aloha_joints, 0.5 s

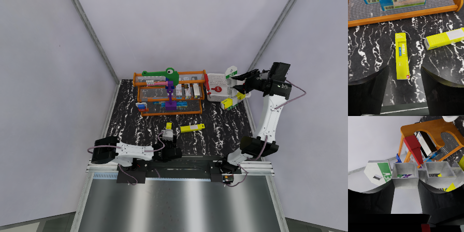R joints -18 93 119 -67 -42 58, 377 -286 422, 74 45 -49, -40 -28 -87, 47. L joints -84 78 36 -21 -65 -59, 169 72 108, 92 -9 -37, -11 -99 -2, 66. Camera -152 17 975, 49 2 -87, 3 -100 -1
[-1.464, 1.353, 0.635, -0.372, -1.130, -1.025, 0.78, -0.322, 1.620, 2.079, -1.169, -0.725, 1.019, 0.55]

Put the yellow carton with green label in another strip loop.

[-1.489, 1.475, 0.551, -0.223, -1.269, -1.136, 0.79, -0.317, 1.619, 2.089, -1.185, -0.754, 1.005, 0.01]
